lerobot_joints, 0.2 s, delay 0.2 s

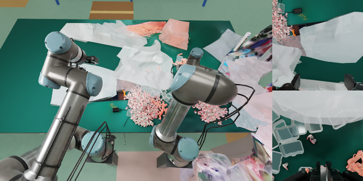R joints 69 -70 111 -131 -90 69, 549 -323 48, 0 0 -100, 100 -1 0, 15. L joints 73 -125 111 -102 -82 -15, 373 313 420, 45 0 -89, 0 100 0, 87. Camera -154 31 1078, 49 1 -87, 5 -100 2
{"right_j1.pos": 68.6, "right_j2.pos": -70.0, "right_j3.pos": 111.4, "right_j4.pos": -131.1, "right_j5.pos": -90.1, "right_j6.pos": 69.4, "right_grip.pos": 17, "left_j1.pos": 73.2, "left_j2.pos": -125.4, "left_j3.pos": 111.4, "left_j4.pos": -102.0, "left_j5.pos": -82.4, "left_j6.pos": -15.1, "left_grip.pos": 100}

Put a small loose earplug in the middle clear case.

{"right_j1.pos": 67.0, "right_j2.pos": -71.3, "right_j3.pos": 114.0, "right_j4.pos": -132.5, "right_j5.pos": -90.2, "right_j6.pos": 50.7, "right_grip.pos": 0, "left_j1.pos": 73.2, "left_j2.pos": -125.4, "left_j3.pos": 111.4, "left_j4.pos": -102.0, "left_j5.pos": -82.4, "left_j6.pos": -15.1, "left_grip.pos": 100}
